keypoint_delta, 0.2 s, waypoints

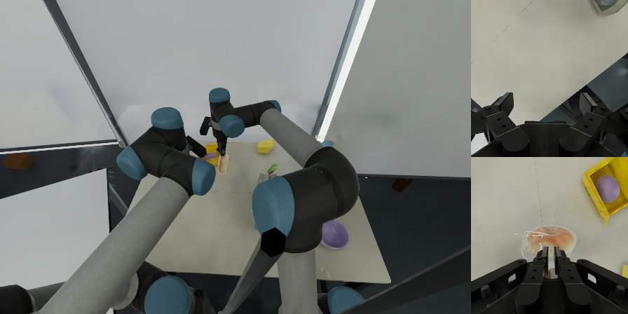R -60 700 681, 0 100 -1, 15 1 99, 8. L -180 624 445, -1 100 -1, 71 -1 -70, 85. Camera 979, 0 73 68, 100 0 0

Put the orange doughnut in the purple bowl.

R536447478498500511500500494
